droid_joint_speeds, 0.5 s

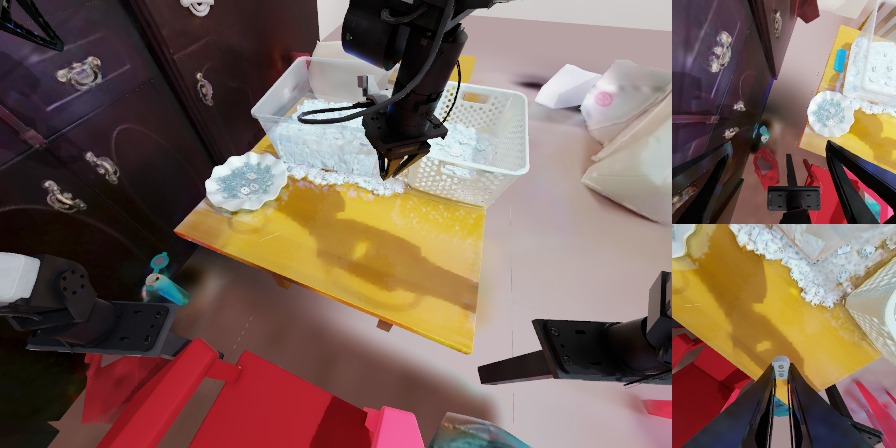R joints 55 114 105 -74 -2 31, 229 -61 144, 4 12 -99, 42 -90 -9, 15. L joints 12 77 99 -83 5 11, 280 445 318, 50 2 -87, 0 -100 -2, 98. Camera -83 0 424, 59 6 -81, 5 -100 -3

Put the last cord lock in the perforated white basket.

[-0.31, -0.05, -0.01, 0.00, -0.06, -0.54, 0.90, 0.00, 0.00, 0.00, 0.00, 0.00, 0.00, 0.00]
